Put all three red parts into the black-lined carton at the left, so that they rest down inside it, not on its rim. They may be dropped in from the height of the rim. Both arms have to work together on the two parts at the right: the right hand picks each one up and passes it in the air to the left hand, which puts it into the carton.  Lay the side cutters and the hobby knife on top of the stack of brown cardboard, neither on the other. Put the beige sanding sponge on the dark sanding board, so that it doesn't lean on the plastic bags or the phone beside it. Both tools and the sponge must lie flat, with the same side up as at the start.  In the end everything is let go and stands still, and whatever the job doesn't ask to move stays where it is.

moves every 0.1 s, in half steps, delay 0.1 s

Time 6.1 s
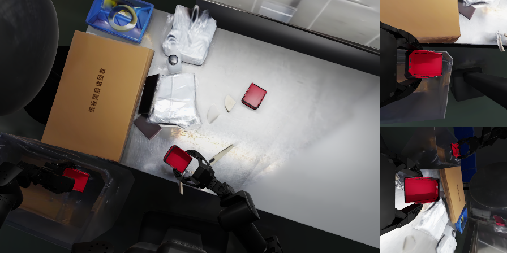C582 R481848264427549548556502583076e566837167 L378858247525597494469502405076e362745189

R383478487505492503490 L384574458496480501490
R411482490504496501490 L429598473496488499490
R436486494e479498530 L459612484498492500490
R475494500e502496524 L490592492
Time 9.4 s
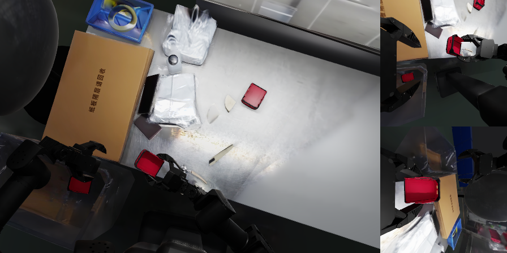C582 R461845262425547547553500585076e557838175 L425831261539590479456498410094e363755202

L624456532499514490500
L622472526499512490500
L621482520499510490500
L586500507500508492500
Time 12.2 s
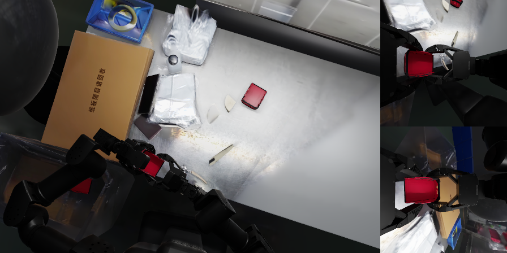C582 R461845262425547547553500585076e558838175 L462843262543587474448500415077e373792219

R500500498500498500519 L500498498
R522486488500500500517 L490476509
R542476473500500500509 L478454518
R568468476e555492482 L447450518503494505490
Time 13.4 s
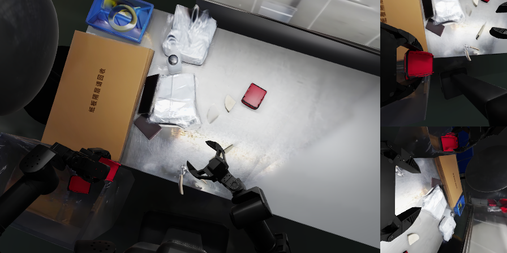C582 R505840278439549562572502570095e572835171 L418840256527595486460498409077e364743198

R603520585491548498500 L379542463507486519490
R593520581492550500500 L378544461505486519490
R593520581492552500500 L377546464505484519490e515464486
R587524575490554501500 L379552465506484517490e512476497
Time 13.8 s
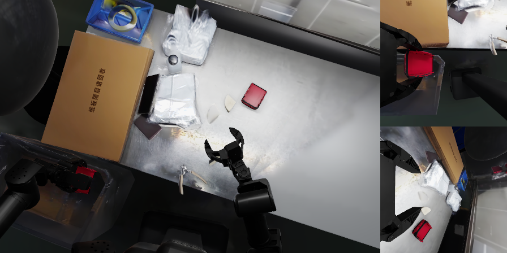C582 R529845297468554578593503536095e561836178 L391849249514599494470499405077e367732191

R585522575492556500500e435494554 L380558461504486517490
R579526575492556500500e462486559 L387566461504488515490
R581528574490556501500 L394572465504490515490
R582530576492556500500 L432584476502492510490
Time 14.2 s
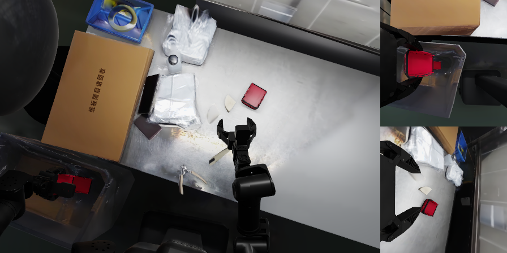C582 R547850312503559581600503494095e553834189 L368862242503600499477500403076e367733192

R582534578492556500500 L466592488501494506490
R574546572490554501500 L490578494
R565550566490550501500 L495560497
R536550544492534500500 L496532501
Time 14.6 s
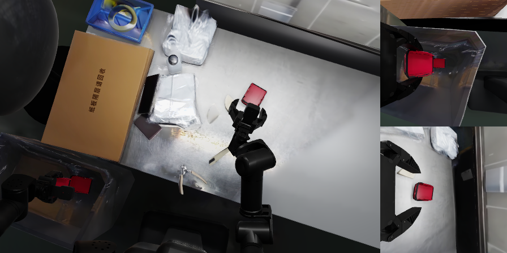C582 R564857327534563570589502455095e554827202 L365878240501600500479500402076e364741195

R515546527496520499500 L496512501
R501528512498508499500 L495500503
R495512503 L497500505
R494500501 L499500504
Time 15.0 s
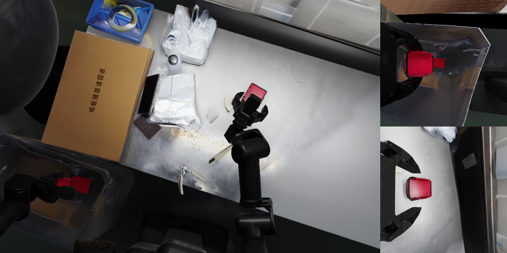C582 R567863330541564565585500447095e554823208 L364879240501600500480500402076e363744196

R494502501
R494502501
R494502501
R496500501
hold
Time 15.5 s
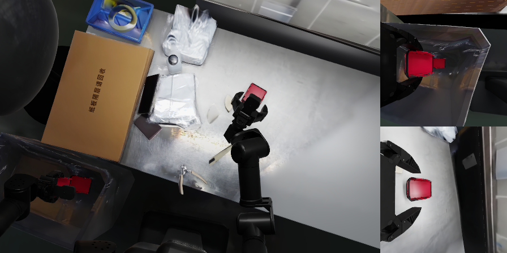C582 R567863330541564565585500447095e554823208 L364879240500600500480500402076e363744196

hold
hold
R498516499 L500500500500500500519
R498534499 L500500500500500500519
R502548501 L500500500500500500516
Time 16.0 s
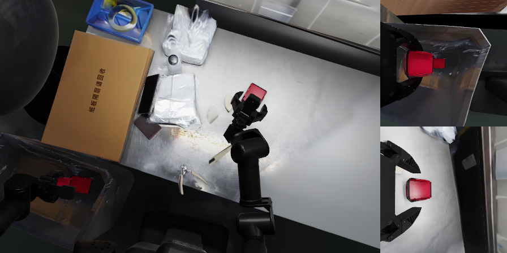C582 R566865330540564566585501447095e555823208 L364879240500600500480500402086e363744196

R508548506e519490510 L500500500500500500508
R508540508e522484515
R518534508
R509522504498500499461
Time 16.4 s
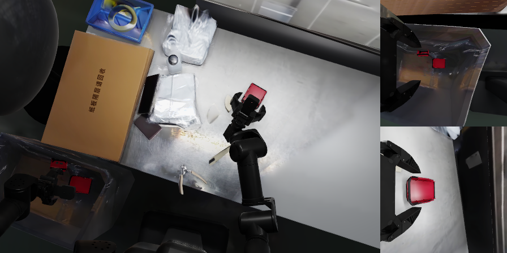C582 R567874332540564566585501447095e557821210 L364879240500600500480500402094e363744196

R506508500498502499461
R502500501500500500465e516494504
R502500500500500500479e517496502
R510500498499500496480
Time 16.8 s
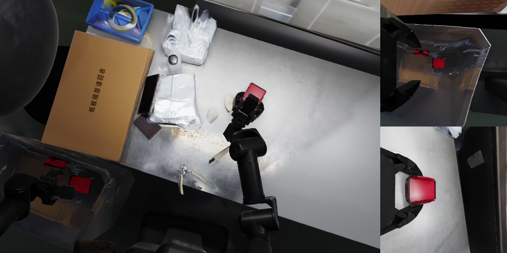C582 R567875332540565565585501447076e557820211 L364879240500600500480500402094e363744196

R504500499500500498480
hold
hold
hold
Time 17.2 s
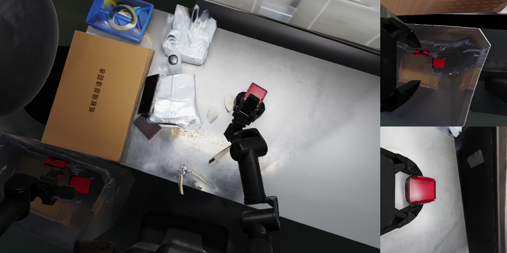C582 R567875332540565565585500447076e558820211 L364879240500600500480500402094e363744196

R504500499
R504500499
R504500499
hold
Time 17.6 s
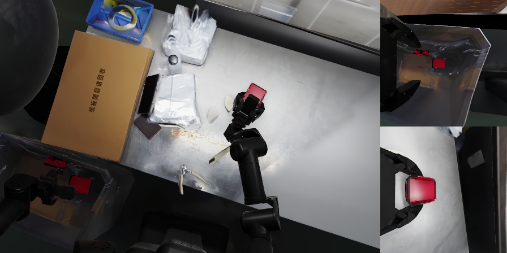C582 R567875332540565565585500447076e558820211 L364879240500600500480500402094e363744196

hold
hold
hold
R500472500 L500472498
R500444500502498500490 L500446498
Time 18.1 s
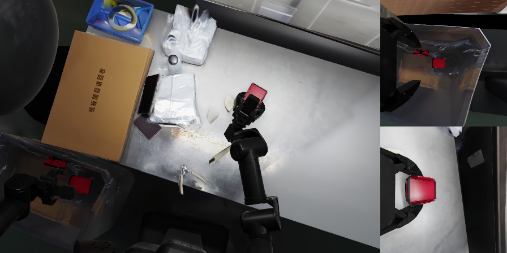C582 R568874331541565564585499447076e560821209 L364878240500600500480500402094e364741195

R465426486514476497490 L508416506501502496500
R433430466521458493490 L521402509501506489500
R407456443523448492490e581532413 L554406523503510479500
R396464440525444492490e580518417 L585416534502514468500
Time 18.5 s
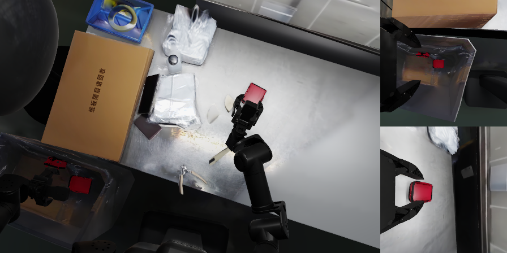C582 R558860326526555580595501469058e569825200 L369860242509600500476502403094e367733191

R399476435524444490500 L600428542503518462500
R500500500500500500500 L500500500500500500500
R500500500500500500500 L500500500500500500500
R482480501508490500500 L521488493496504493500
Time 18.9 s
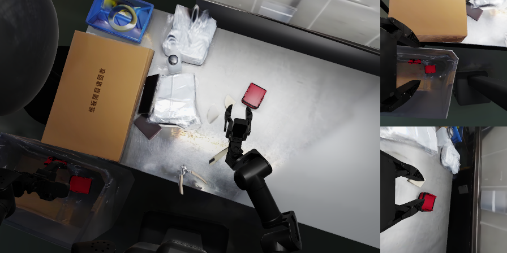C582 R551857322514547587599500484056e577826191 L378855244520598498472504404094e367731190

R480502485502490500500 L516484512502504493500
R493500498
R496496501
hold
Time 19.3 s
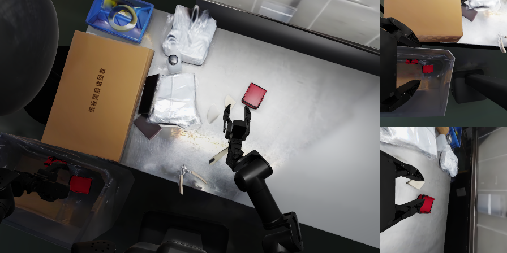C582 R548858320511546588599499488056e578826191 L380853245522597499471506405094e367731190

hold
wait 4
R519502511494506501539
R541504522488514503539
R560502532477528508532
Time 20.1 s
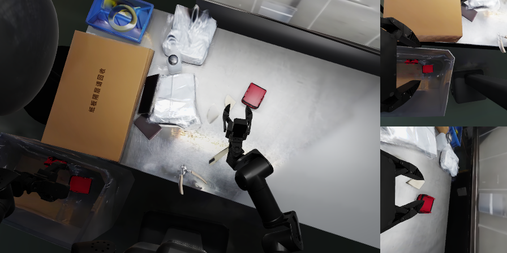C582 R551858322514550585599500484081e576825195 L380852245523597499470506405094e367731190

R564504533468536512514
R558500534466540513500
R557506531466540513500
R535520524478526510500
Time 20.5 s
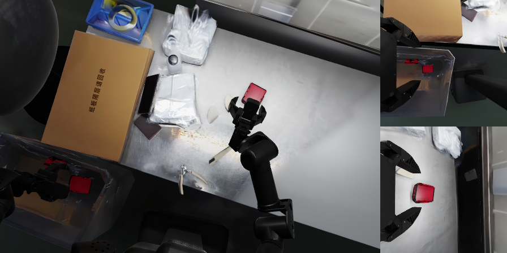C582 R563859328529570565591501459095e569819207 L380852245523597499470506405094e367731190

R525530518487514505500
R514528505492506502500e504480517
R505508503e510488508
R508502500
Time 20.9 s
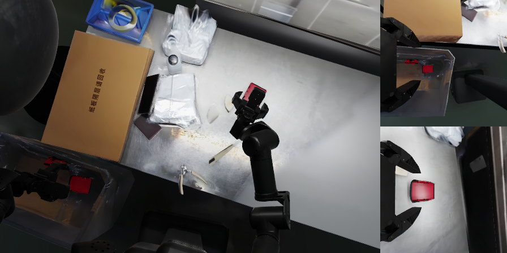C582 R565862330530575559588502453095e566814214 L380852245523597499470506405094e367731190

R506504499
R505504497
R505504497
R504502499
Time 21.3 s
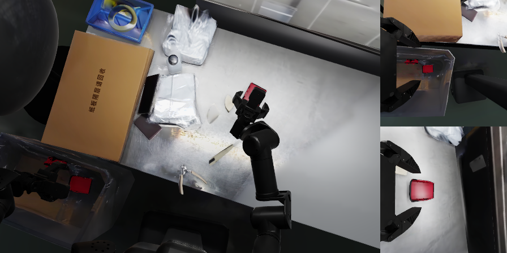C582 R566863330530575559588501453095e566814214 L380852245523597499470506405094e367731190

hold
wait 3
R506518500501504498500
R513534501501506496500
R507548502
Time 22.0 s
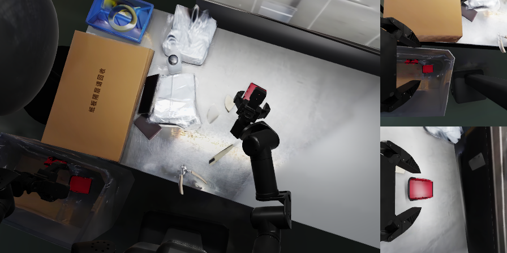C582 R568866330534573559587500451095e566814214 L380852245523597499470506405094e367731190

R502548508
R502540510
R502536508e500484515
R497520505498500500461e505486511
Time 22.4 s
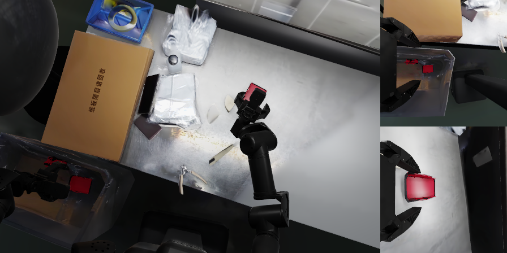C582 R568874332533574559587501450095e565813215 L380852245523597499470506405094e367731190

R504506501500500498461
R502498501500500500465
R500502500500500500480
R498500500500500500480
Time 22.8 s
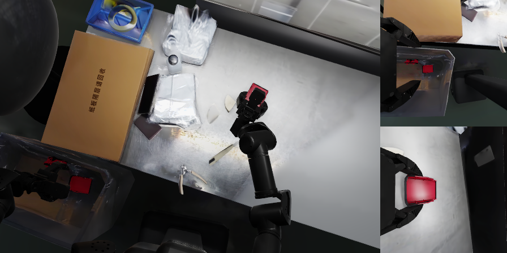C582 R569875332534574558587500450076e565812216 L380852245523597499470506405094e368731189

R498500500500500500480
R498474500 L509478502500502498500
R498446500502496500490 L516456506500504494500
R467426486516478498490 L547438521503508487500
R437428465526462497490 L572432529504512483500
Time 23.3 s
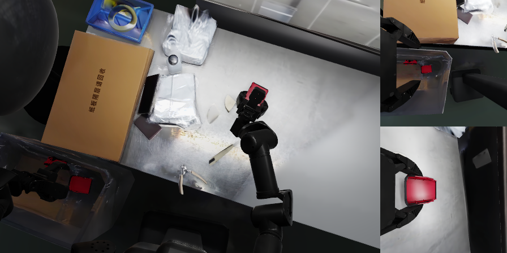C582 R567865332531571563589501455076e570814212 L384846246527596498468507405094e368730189

R406456442530452496490 L596436537505516478500
R395466438532450496490 L607444538504518474500
R396476434531450494490 L615454538505520470500
R399478435532450496490 L613458537505520470500
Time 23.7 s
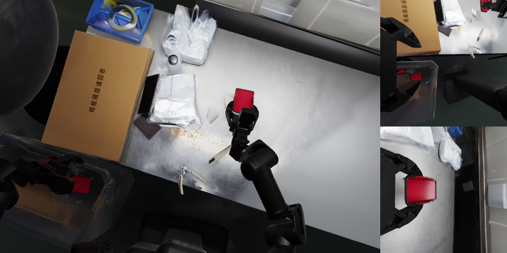C582 R549858321507554584599504489076e582821195 L405834253544590496459516410094e367732191

R399482435532450496490 L613464537505520472500e485544539
R398486433531450494490 L615468538505520472500e485554545
R398488431531450494490 L618476534503520472500
R398488431530450496490 L620480533503518472500
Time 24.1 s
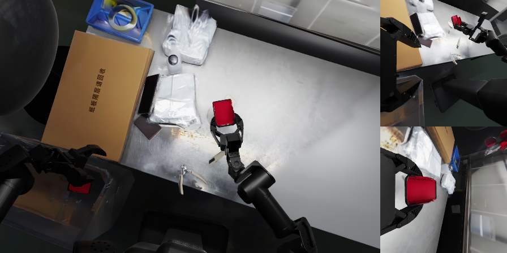C582 R528853308477532592597498525076e590822183 L428828260560580490451527417094e364744198

R398490431530450496490 L615494528502514477500
R398490431530452496490e495512472 L607506522501512481500
R397494429528456495490e486518479 L578518507501508487500
R395494428526458495490 L553522497502504493500
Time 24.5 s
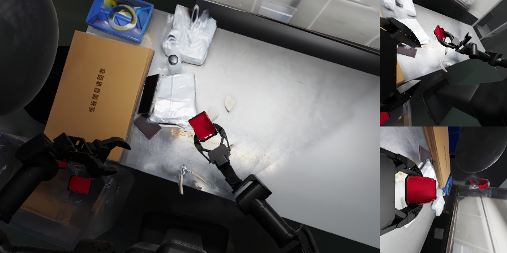C582 R507851294447514583582485555076e591823178 L448829265569571486448535422094e362761206

R388488428524462498490 L524514496
R388488428522464498490 L510504498
R382482425520468499490
R384482427518472497490
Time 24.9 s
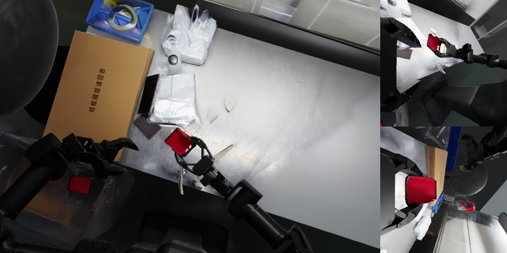C582 R485848280427503568565473571076e586827177 L451831264569571486448536423094e363766207

R386480428514476498490e458526496
R391476431513480501490e455526495
R418478447507486502490
R441484462506490500490
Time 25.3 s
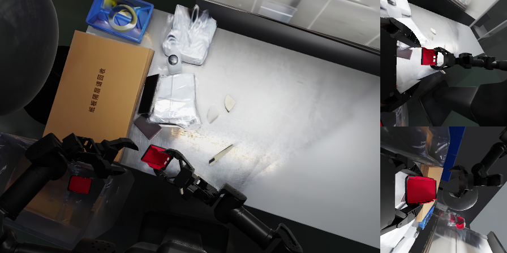C582 R464845266418499557554466577076e580830178 L451831264569571486448536422094e363766207

R470490481504496499490
R488492493
R498494500
R498496500
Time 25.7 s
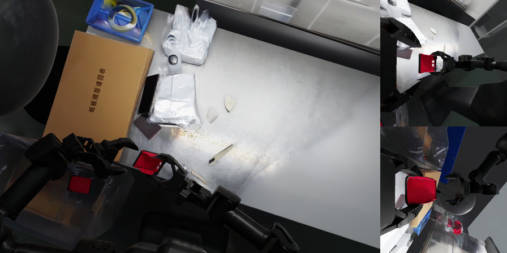C582 R461844264417498556552464577076e578831178 L451831264569571486448536422094e363766207

R498496500
R498496500
R500496500
hold
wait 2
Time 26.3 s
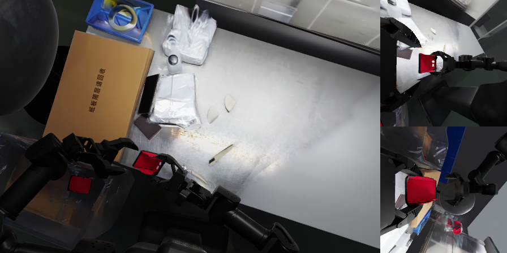C582 R461844264417498556553464577076e578831178 L451831264569571486448536422094e363767207

L516514498
L532528496
L545536489
L545536489
L540534488
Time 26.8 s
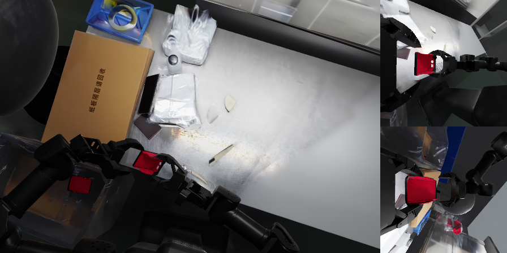C582 R461844264417498556553464577076e578831178 L458838264569571487448535422094e364773209

L534530489
L521516493500502498461
L511504495500500498461
L503500497500500500465
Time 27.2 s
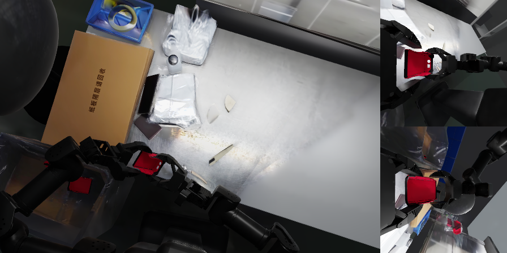C582 R461844264417498556553464577076e578831178 L462842263569571486448536422076e365779210

L501500498500500500480
L501500498500500498479
L501500498500500498479
R500500500500500502519 L501498498
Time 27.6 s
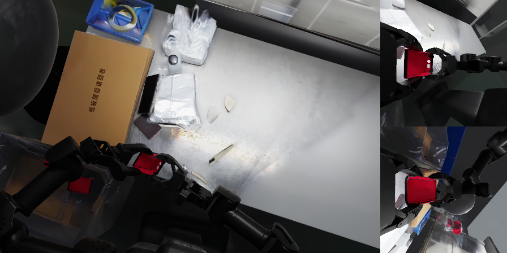C582 R461844264417498556552464577076e578831178 L462842263569571486448536422077e365778210

R500500500500500502519
R525502483500500500517 L482480503
R547502467500498500509 L463462508
R577506472493502496474 L424464509498492509490
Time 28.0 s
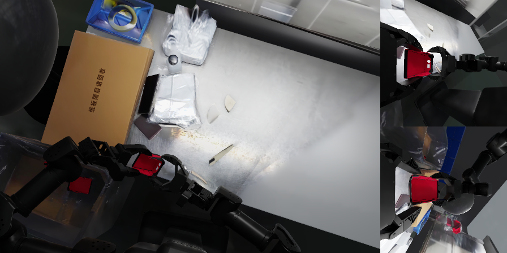C582 R465844261417497555553464577095e582829176 L459838262570570485448536422077e364772208

R589506483487504491472 L398472504498486515490
R601508523480508487475 L376494493497480519490
R607514561475510484488e550462493 L368510484493478520490
R605512588474512480500e536468511 L362522478491476523490
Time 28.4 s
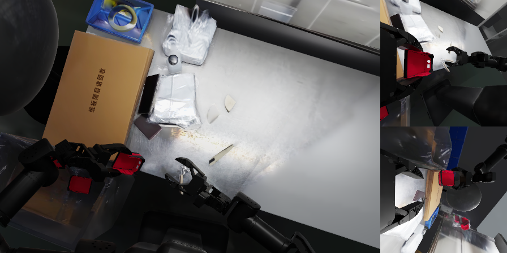C582 R485847265420513559554472580067e594822172 L437835261563577492455528415077e363751202

R603512595472512478500 L365524479493474522490
R598508599469512477500 L368528478493474522490
R597510603469514477500 L369528480492472525490
R593512606469514477500 L370530478492472525490e520452489
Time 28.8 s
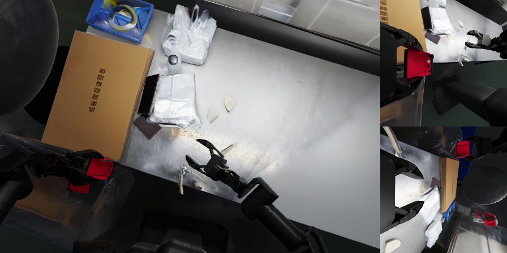C582 R505851283430540559557482580067e598815180 L411841257551586498467517407077e366736197

R592516607467514476500 L370532478494472524490e519460495
R590516609469514475500e468478593 L371538473492472525490
R591516611469514477500e457474598 L371538473492470525490
R588526609468516479500 L372540475492472525490
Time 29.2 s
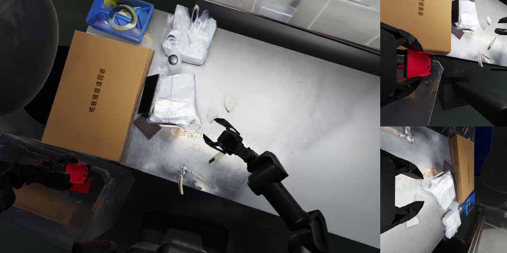C582 R523857303444565551562492578067e594809198 L386848252536593503485509402077e369730196

R591530611470516479500 L372542475492472525490
R582542601472512480500 L374546475493474522490
R580550595475512482500 L378550474493474522490
R555556560482508486500 L382560475493476520490
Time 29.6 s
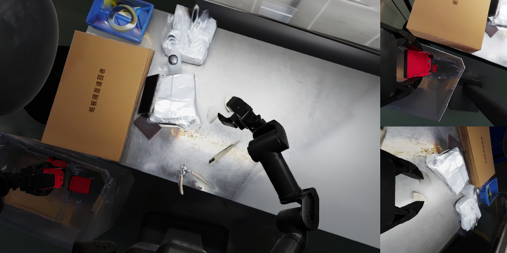C582 R539865323457581540568499574067e582801216 L360857247519598503503503400077e368733197

R530554529489506490500 L389566477494478518490
R514538507495504495500 L426580484495484514490
R504514501 L461588492496490509490
R502500501 L491578496
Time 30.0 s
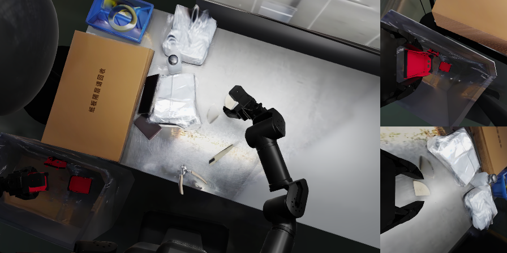C582 R542871327462584538570500572067e573797223 L345873244510600501514500401077e364742199

L494558501
L495528503
L497510503
L495500503
